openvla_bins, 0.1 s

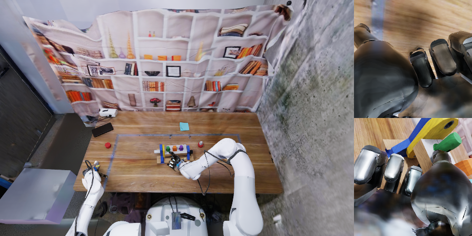R -51 265 1309, -45 -63 63, 0 -70 -71, 27, tips 43 -149 238, 44 -186 237, 36 -146 143, 59 -145 137, 72 -151 119. L -543 412 1273, 17 69 71, -85 -26 45, 92, tips -56 123 225, -58 232 222, -21 159 126, 2 160 127, 18 171 111. Camera 1289, 2 -62 -78

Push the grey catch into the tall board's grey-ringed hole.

128 128 128 128 128 128 0 128 128 128 128 128 128 128 128 128 128 128 128 128 128 128 127 128 128 128 128 128 254 128 128 128 128 128 128 128 128 128 128 128 128 128 128 128
